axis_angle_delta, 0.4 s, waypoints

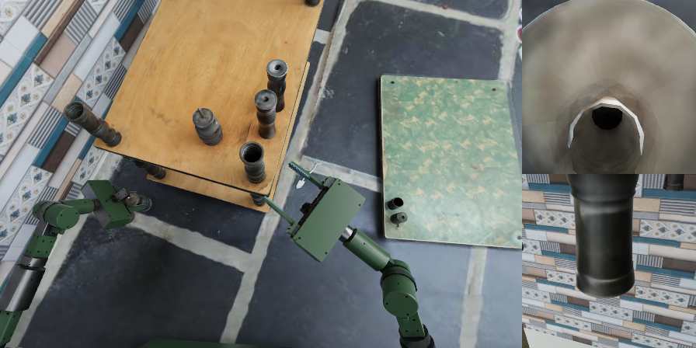R 653 -119 453, 58 81 11, -81 58 1, 85. L 672 365 91, 29 -33 -90, -76 -65 0, 54. Base. Camera 507 -105 1009, 29 5 -96, 5 -100 -4

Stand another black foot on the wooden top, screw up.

right position: 0.0 0.0 0.0; rotation: 0.74 0.66 0.13 0.1; gripper: 8.6
left position: 0.1 -6.3 12.9; rotation: -0.93 0.37 0.05 6.2; gripper: 1.4
base: 0.0 0.0 0.0
